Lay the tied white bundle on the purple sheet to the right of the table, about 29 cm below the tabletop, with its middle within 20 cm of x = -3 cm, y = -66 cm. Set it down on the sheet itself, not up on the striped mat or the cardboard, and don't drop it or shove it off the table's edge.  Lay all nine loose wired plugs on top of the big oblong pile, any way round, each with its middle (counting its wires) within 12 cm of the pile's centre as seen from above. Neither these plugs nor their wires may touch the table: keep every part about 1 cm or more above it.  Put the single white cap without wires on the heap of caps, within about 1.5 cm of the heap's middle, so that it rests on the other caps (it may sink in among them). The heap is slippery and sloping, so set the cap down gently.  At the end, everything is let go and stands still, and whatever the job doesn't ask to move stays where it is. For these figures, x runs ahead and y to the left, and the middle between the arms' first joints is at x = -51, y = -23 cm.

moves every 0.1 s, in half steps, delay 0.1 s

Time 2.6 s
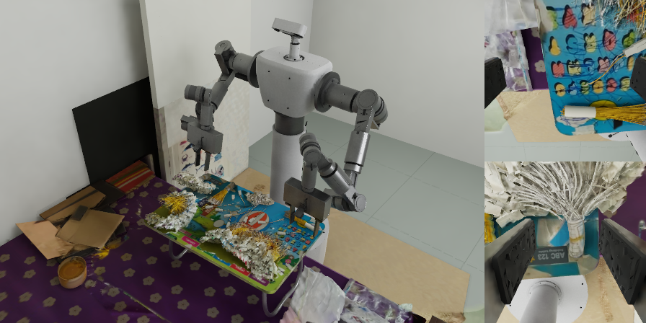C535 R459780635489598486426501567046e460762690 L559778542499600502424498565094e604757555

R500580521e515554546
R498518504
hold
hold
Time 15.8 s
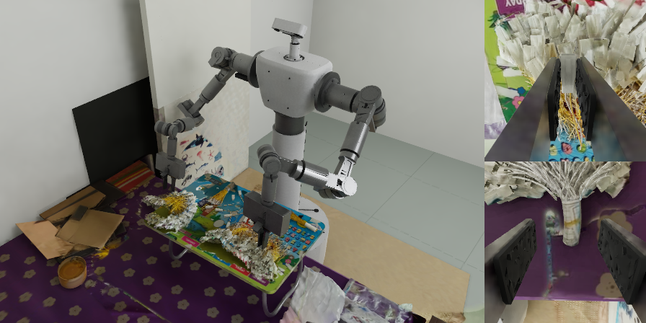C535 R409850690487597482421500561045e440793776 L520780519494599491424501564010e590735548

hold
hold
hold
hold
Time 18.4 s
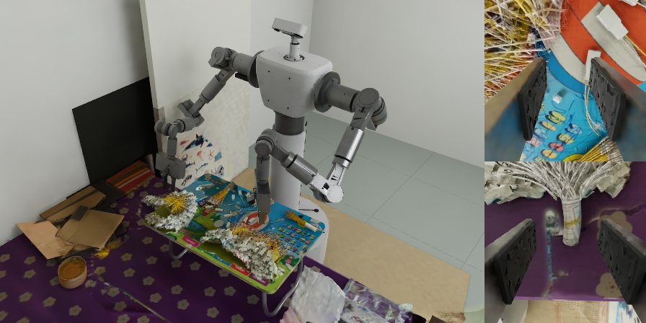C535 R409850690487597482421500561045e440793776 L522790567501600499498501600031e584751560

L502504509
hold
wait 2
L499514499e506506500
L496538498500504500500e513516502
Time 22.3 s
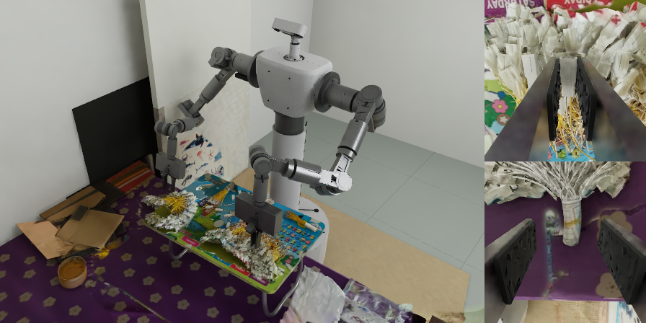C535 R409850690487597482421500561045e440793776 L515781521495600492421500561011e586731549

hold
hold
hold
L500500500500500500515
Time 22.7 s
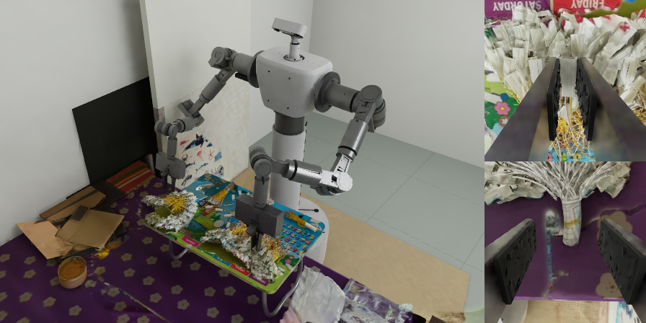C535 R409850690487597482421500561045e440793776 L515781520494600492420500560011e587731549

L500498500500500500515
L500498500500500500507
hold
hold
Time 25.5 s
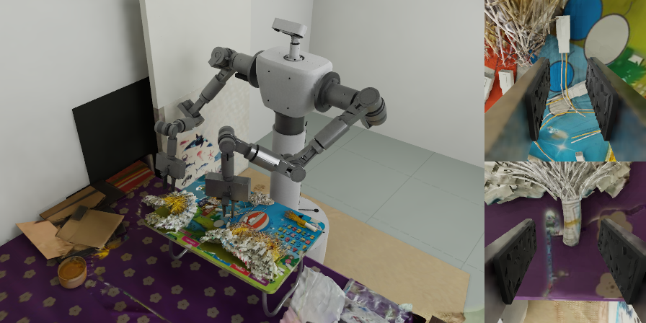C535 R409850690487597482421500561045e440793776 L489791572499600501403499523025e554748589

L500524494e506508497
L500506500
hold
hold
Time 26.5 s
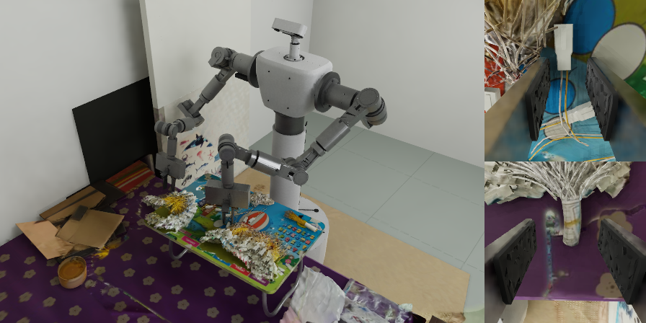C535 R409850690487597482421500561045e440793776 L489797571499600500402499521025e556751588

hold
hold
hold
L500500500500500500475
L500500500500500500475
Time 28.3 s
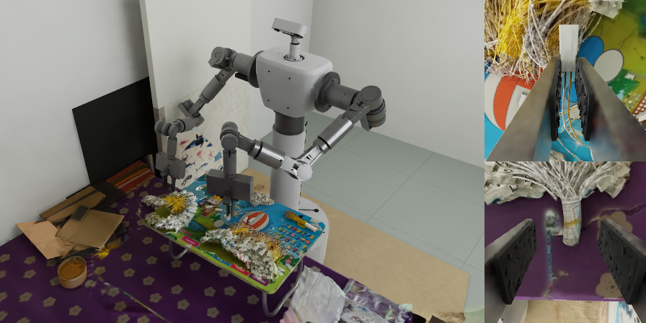C535 R409850690487597482421500561045e440793776 L492776560499600499405499531009e558736575

L509462483e507472481
L502492496
hold
hold
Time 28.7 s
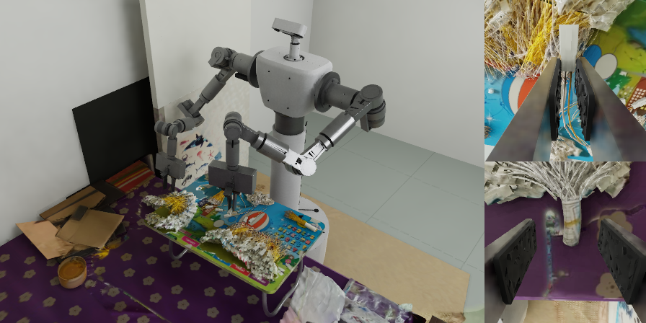C535 R409850690487597482421500561045e440793776 L493767557498600498406499535009e559728569

hold
L506506486499504501492e510502491
L522522450497514500492e534504464
L543538410497524500492e564502437
L562548387499528501492e589500422
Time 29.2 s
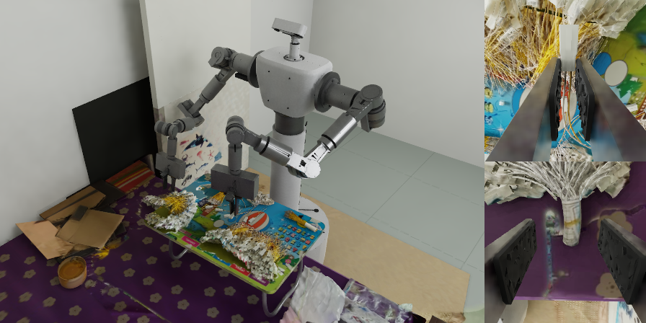C535 R409850690487597482421500561045e440793776 L497770550497600497410499543009e564728565

L574550385497528500492e599498422
L572542403497524500492e588496437
L549526437499514501492e560498462
L521510473e525498486
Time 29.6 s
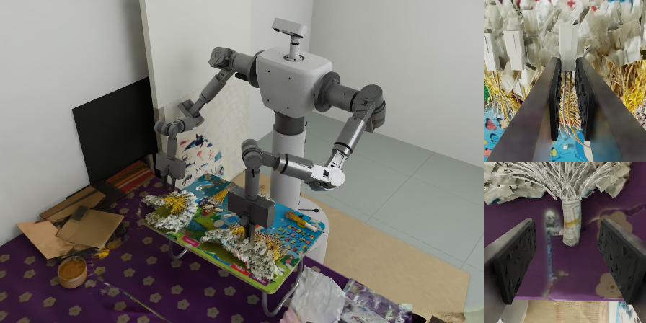C535 R409850690487597482421500561045e440793776 L511779528497600496419500559009e581728551

L506502495
hold
hold
hold
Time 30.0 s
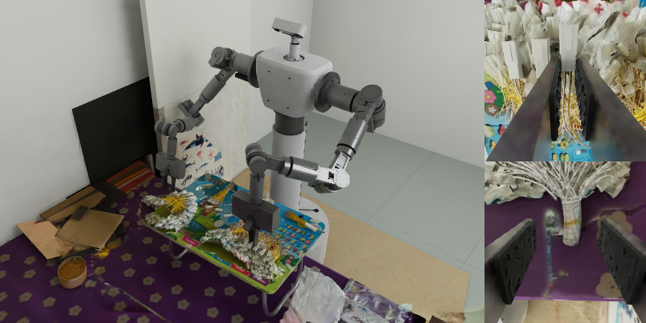C535 R409850690487597482421500561045e440793776 L513780526496600496420500560009e584728549

hold
L500500500500500500519
L501500499500500500519
L500498500500500500509
hold
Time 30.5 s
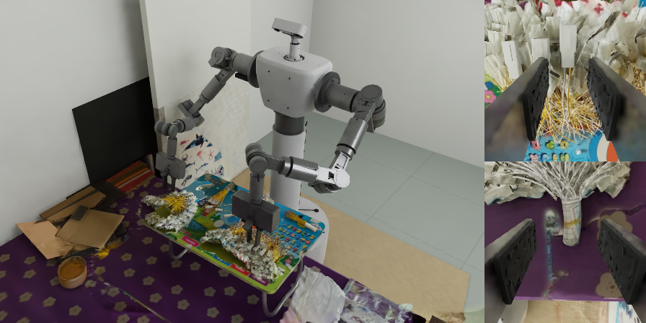C535 R409850690487597482421500561045e440793776 L513780526496600496420499560028e583727549

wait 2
L476480530501514499500e478480506
L437440589503538497500e444448521
L432428601500542497500e436440525
L466460555499522499500e467468514
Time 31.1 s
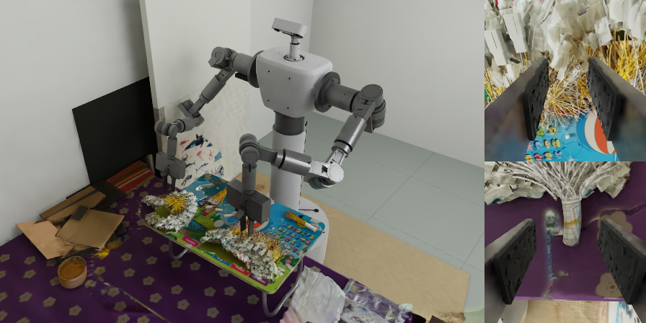C535 R409850690487597482421500561045e440793776 L505774537497600498431499572028e578723551

L492490512
hold
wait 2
L475530544501518499500e479514519
L425592643503558494500e436546560
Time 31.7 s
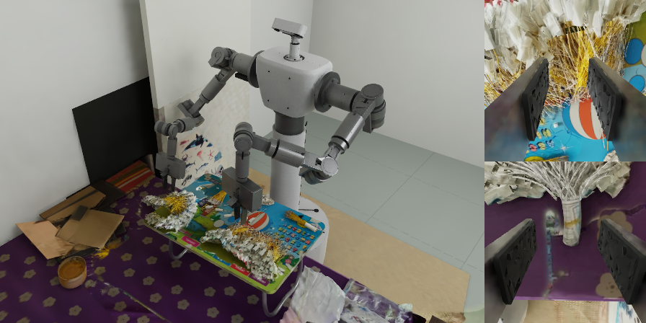C535 R409850690487597482421500561045e440793776 L501771543497600498437500578028e572720555

L398632727503588494500e407568597
L423606704503572497500e428556587
L468544596503530500500e470524541
L493508519
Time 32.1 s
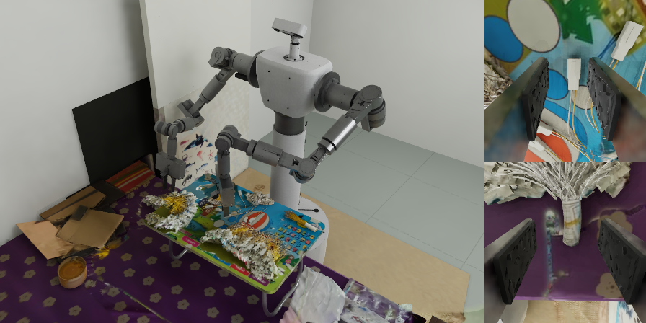C535 R409850690487597482421500561045e440793776 L486792580500600501481499598028e560730569

hold
hold
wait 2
L499512499e500500500
L500536497e504506496
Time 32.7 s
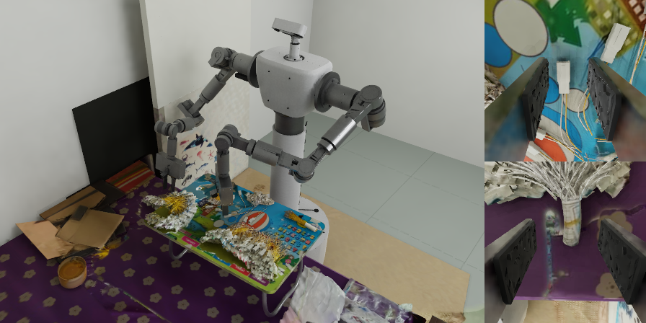C535 R409850690487597482421500561045e440793776 L485792581500600501482499598028e559731569

L502542496500498500500e507508496
L501522499e501504499
L500506500
hold
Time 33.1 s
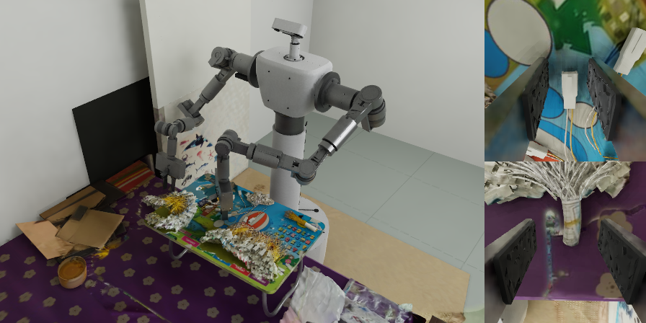C535 R409850690487597482421500561045e440793776 L485797579499600500481500598028e560731569

hold
hold
L500500500500500500473
L500500500500500500473
L500500500500500500491
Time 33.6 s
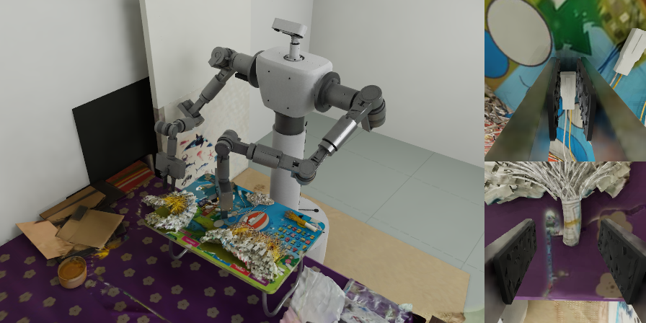C535 R409850690487597482421500561045e440793776 L485797579499600500481500598011e561730568

L500500500500500500491
L500500500500500500491
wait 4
L504462456499486499491e501468486
L518376368494458500491e514402455
L535302315494438503491e529352436
L534322356497450506491e529372452
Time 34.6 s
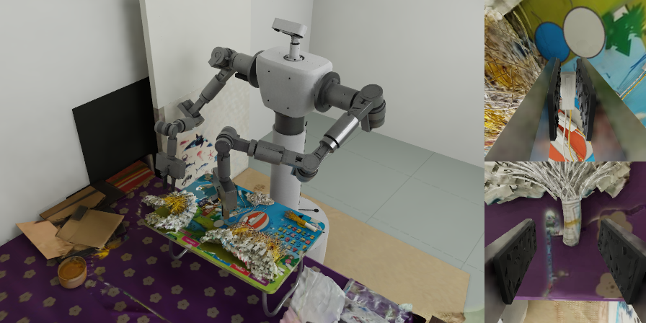C535 R409850690487597482421500561045e440793776 L488782563500600499462501592010e562721564

L517414439498478504491e515440481
L506480486
hold
hold
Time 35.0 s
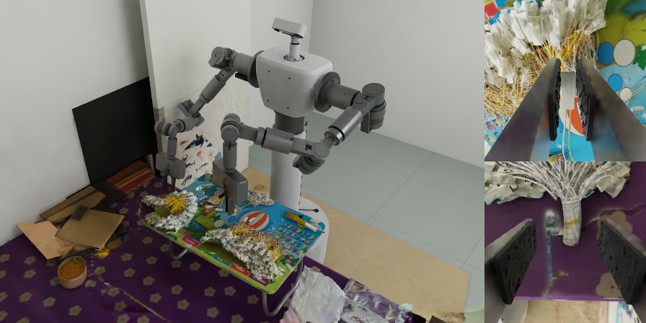C535 R409850690487597482421500561045e440793776 L492765548498600497446501584010e567708557

hold
L517530444500478503491e518520487
L559588342500438506491e556558463
L582606319498432504491e566566459
L553560406500466500491e536534481
L512514481500494500491
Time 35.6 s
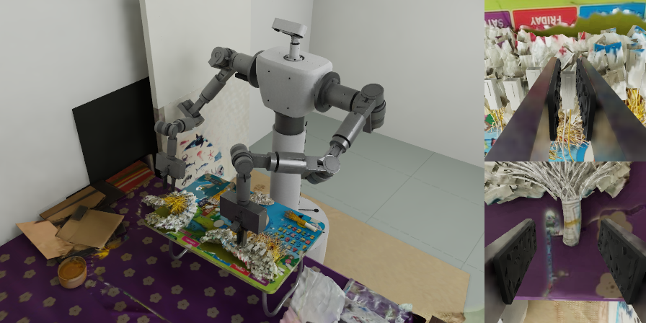C535 R409850690487597482421500561045e440793776 L503780523498600496420501561010e575716552

hold
hold
hold
hold
L500498500500500500514
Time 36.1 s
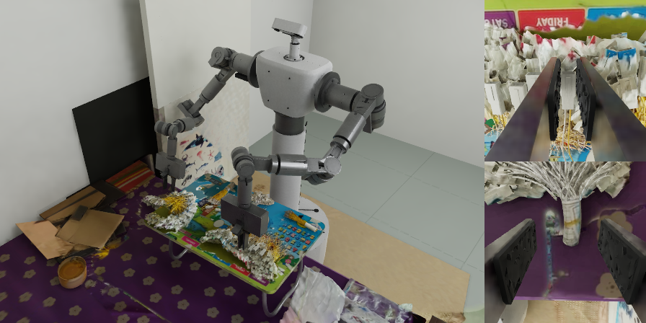C535 R409850690487597482421500561045e440793776 L504781522497600496420500560010e576717552

L500498500500500500510
hold
hold
hold
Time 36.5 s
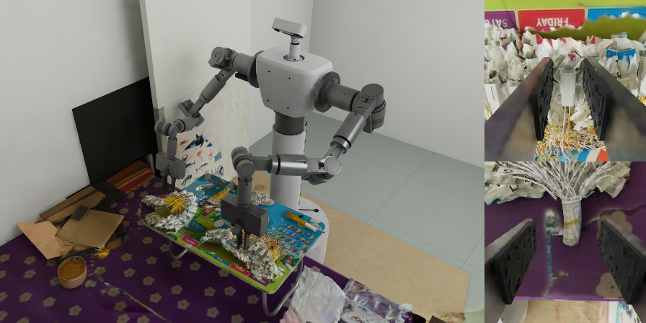C535 R409850690487597482421500561045e440793776 L504781522497600496420500560021e576717552

hold
L497488527501500499500e497502503
L497460581504504496500e490506509
L503440616505508493500e482508513
L506450594502506493500e485506511
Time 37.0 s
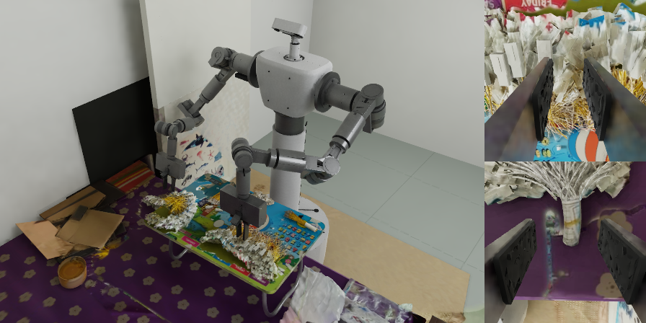C535 R409850690487597482421500561045e440793776 L503775532499600497421501561021e575718553

L505480541e493502507
L502498509
hold
hold
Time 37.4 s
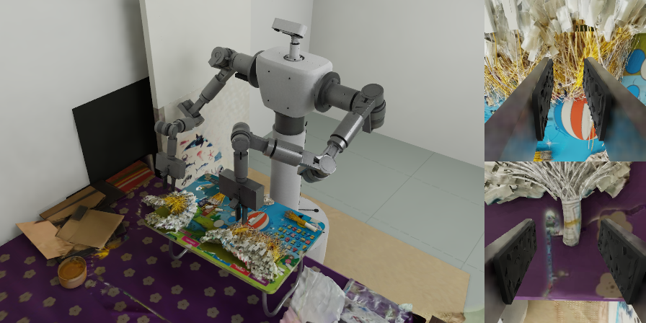C535 R409850690487597482421500561045e440793776 L502770542500600498423502564021e572719554

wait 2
L501508510e500512503
L507530537500502497500e500542508
L516554572e500578521
L526570598500504497500e504606531
L534574612e506618543
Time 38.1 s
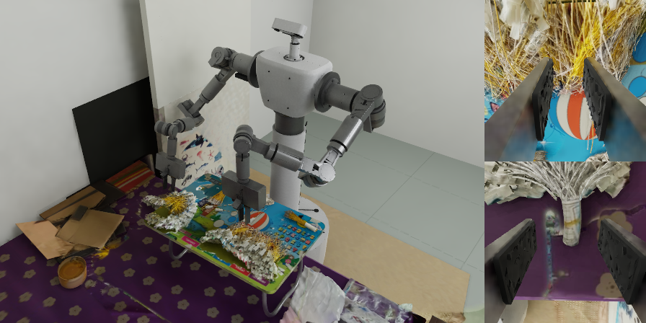C535 R409850690487597482421500561045e440793776 L506778552502600497423504563021e573729557

L540568612503500500500e512620552
L542556600504496504500e517608552
L538540578504494504500e518586543
L524524548e511552530
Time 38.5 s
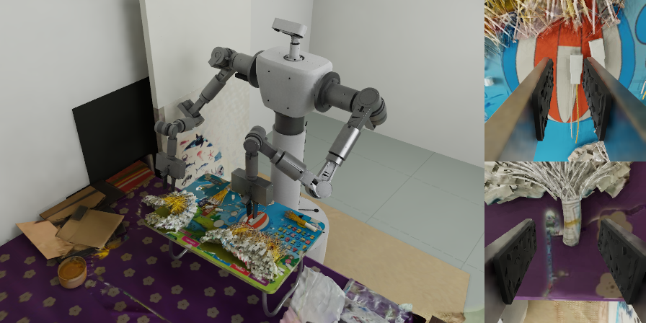C535 R409850690487597482421500561045e440793776 L514790573501600499422502563021e575751566

L509510519e504520513
L501502504
hold
hold
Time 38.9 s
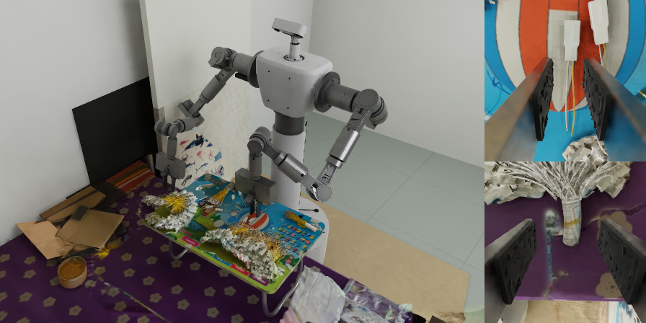C535 R409850690487597482421500561045e440793776 L516793578501600500422501562021e577757569

hold
L501506499501502501500e506504497
L502518496501506501500e513506494
L500520494500508500500e513506494
L502512496e506504497
hold
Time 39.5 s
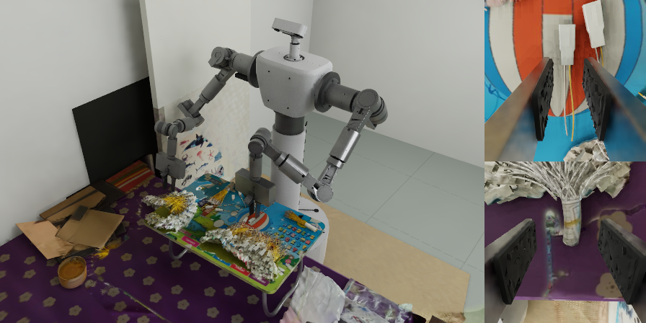C535 R409850690487597482421500561045e440793776 L515794577500600501424499565021e578758569

hold
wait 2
L500506500e503502500
L500518500e509506498
L500522500e510506496
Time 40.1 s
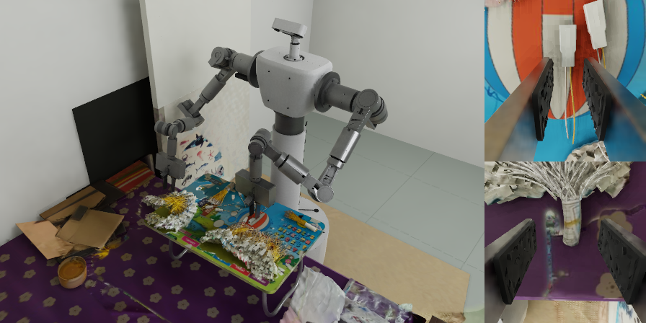C535 R409850690487597482421500561045e440793776 L515795577499600501424499565021e578758569

L501512499e507504499
hold
hold
hold
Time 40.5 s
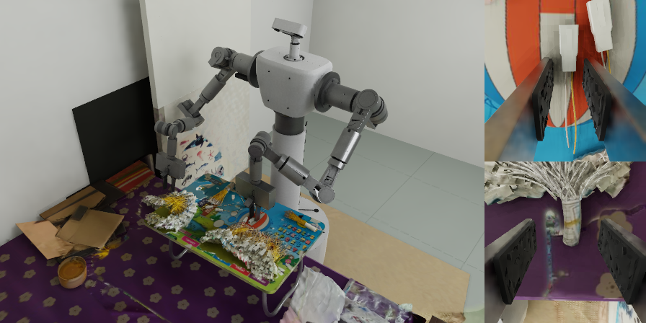C535 R409850690487597482421500561045e440793776 L515798577500600501424499565021e579759568

hold
L500500500500500500480
L500500500500500500480
L500500500500500500492
L500500500500500500492
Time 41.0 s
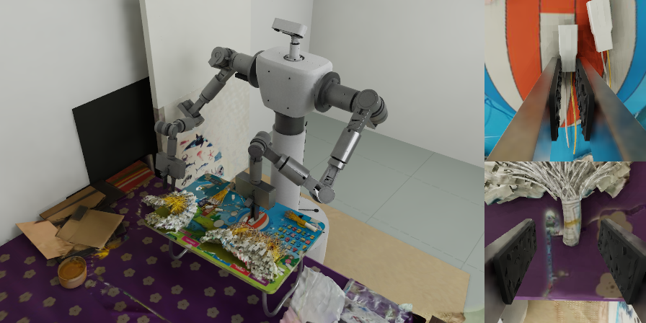C535 R409850690487597482421500561045e440793776 L515798577500600501424499565009e579757568

L500500500500500500492
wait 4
L494486487e496484490
L480450451497500500492e486440467
L467406416494500500492e477394445
L463374402491498502492e478364439
L470372414494496505492e486370448
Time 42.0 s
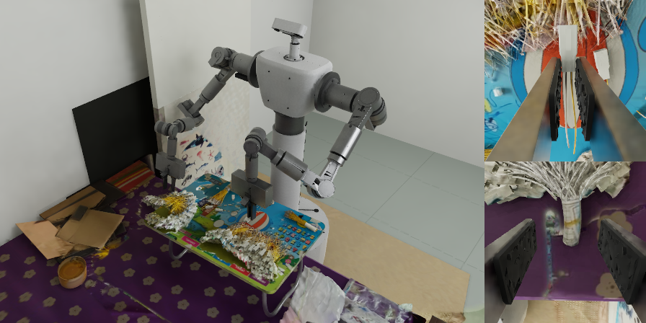C535 R409850690487597482421500561045e440793776 L511785566501600498424502565009e576745561

L482408444e493410468
L493460477e498460489
L499492496
hold
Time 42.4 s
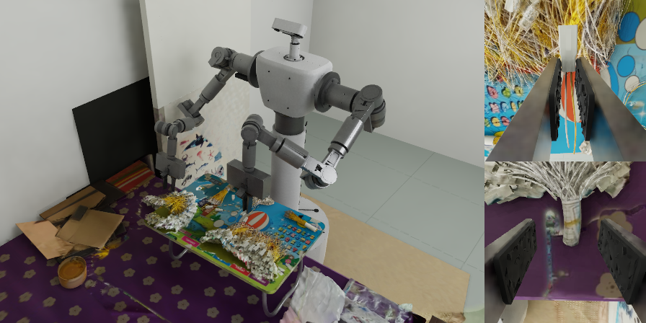C535 R409850690487597482421500561045e440793776 L508769556498600496423501564009e575728555

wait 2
L490512474500498503492e504498496
L473540414498494507492e515498489
L472558361494490508492e521496484
L488548376491492505492e518496487
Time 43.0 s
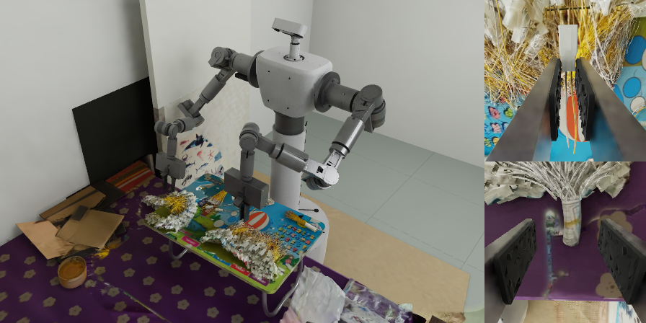C535 R409850690487597482421500561045e440793776 L504776544495600495422499563009e577728554

L497522443494496503492e510498493
L499506490
hold
hold
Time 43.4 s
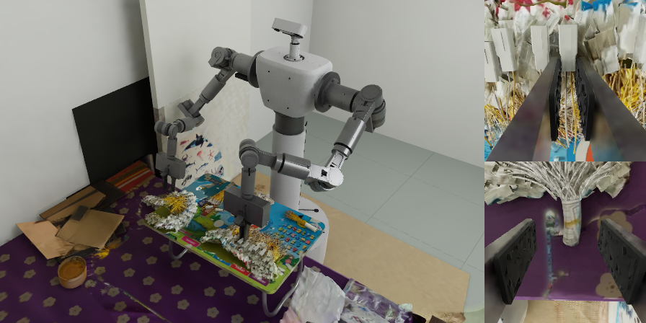C535 R409850690487597482421500561045e440793776 L504781531494599492420500560009e579728552

hold
L500500500500500500522
L500498500500500500522
L500498500500500500511
hold
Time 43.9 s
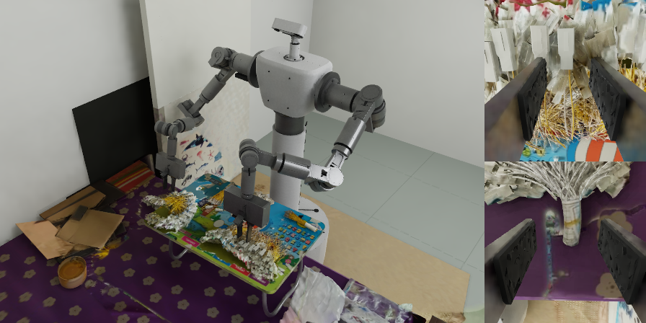C535 R409850690487597482421500561045e440793776 L504781531494599492420500560031e579728552

hold
hold
L496480528501498499500e485500511
L491442583504492496500e456500532
L491434594504490496500e450500537
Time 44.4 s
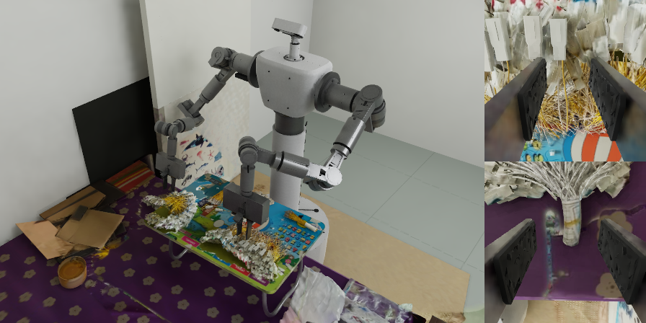C535 R409850690487597482421500561045e440793776 L504778537496600493419501558031e577728553

L495466548e472498520
L498492510
hold
hold
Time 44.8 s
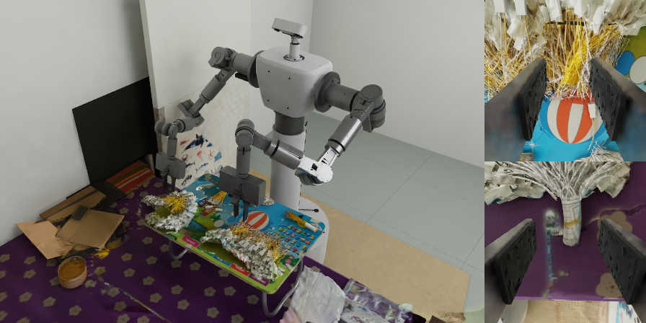C535 R409850690487597482421500561045e440793776 L501770547496600494418500557031e571729559

hold
L499516517499498499500e492522512
L500552559500490497500e479572546
L507590604507480496500e472624585
L516602628511472498500e471644615
L525588620511470498500e483626615
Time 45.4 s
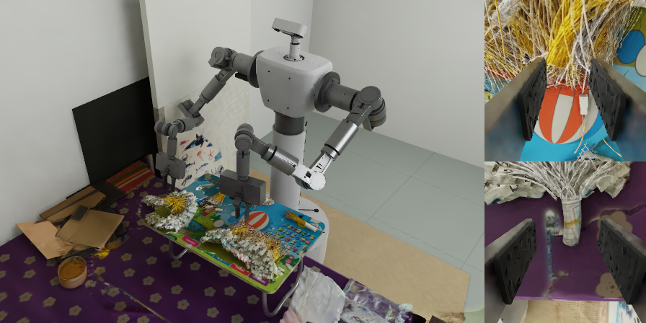C535 R409850690487597482421500561045e440793776 L503782560499600495411501546031e568744568

L521556583509478498500e491580583
L510522534504490499500e495532537
L501504507
hold
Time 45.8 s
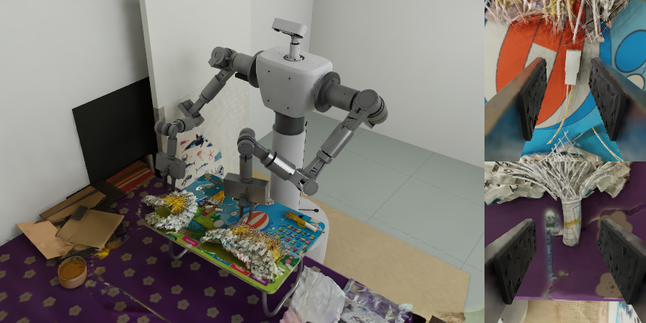C535 R409850690487597482421500561045e440793776 L507793574501600500406501534031e566760583

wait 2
L500512500500506500500e506506500
L500536497500516500500e514518501
L499542496500516500500e515520502
L499522499500508500500e507510502
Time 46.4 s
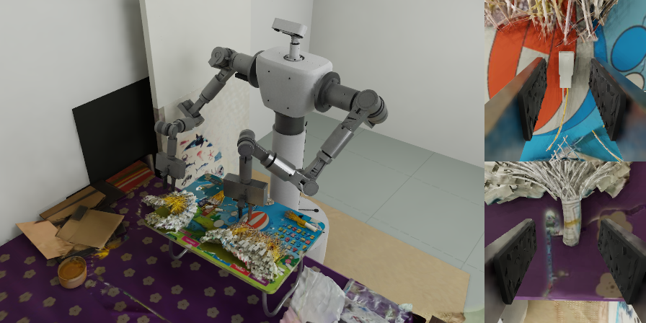C535 R409850690487597482421500561045e440793776 L506796574499600500409499541031e566761584

L500506500
hold
hold
hold
L499500499500500500470
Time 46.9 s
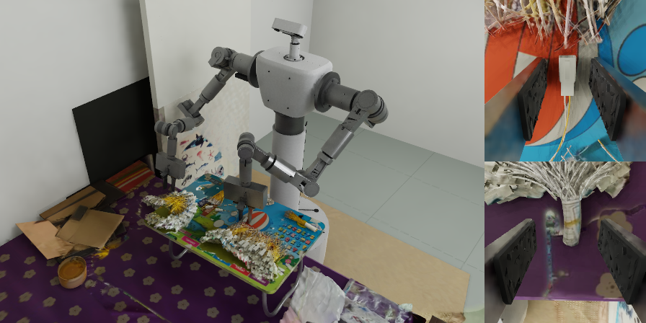C535 R409850690487597482421500561045e440793776 L506798574499600500410499543031e567762584

L499500499500500500470
L500500500500500500488
L500500500500500500491
L500500500500500500491
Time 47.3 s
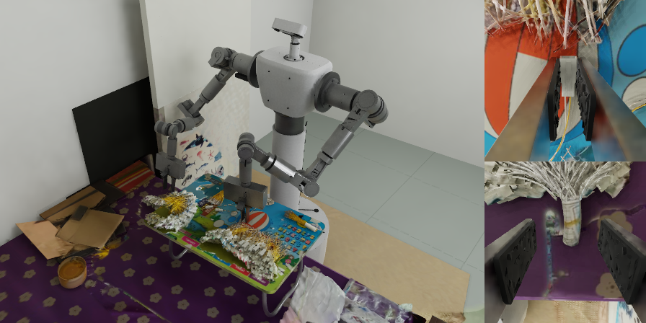C535 R409850690487597482421500561045e440793776 L506798574499600500410499543010e567760583

L500500500500500500491
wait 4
L492486485500504500491e497482484
L474450451496514501491e489434446
L461406412492522500491e486378410
L460374393490522501491e490342399
L471372399493516504491e500346416
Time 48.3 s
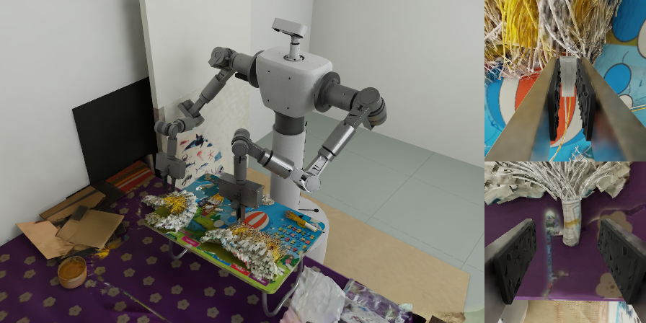C535 R409850690487597482421500561045e440793776 L500785562500600497415501553010e566746572

L487408431496508504491e506394446
L497460470e504454480
L500492494
hold
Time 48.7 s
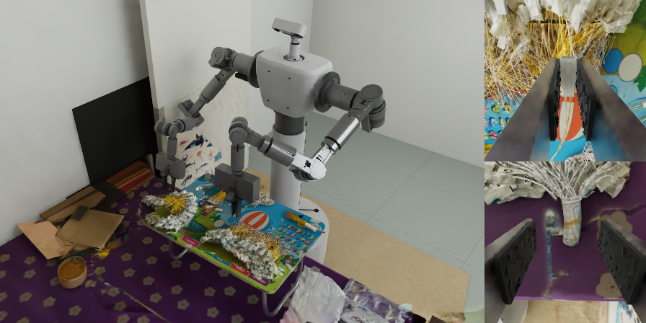C535 R409850690487597482421500561045e440793776 L497770550497600494418501558010e566727562

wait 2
L497512479e506494492
L490540429498504504491e524486476
L492558386495506507491e539482462
L500548398495502507491e533484468
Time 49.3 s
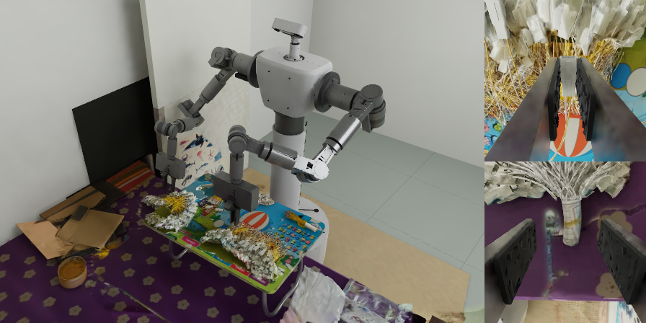C535 R409850690487597482421500561045e440793776 L496776541495600494420500560010e569726559

L502520452e516492485
L502504490
hold
hold
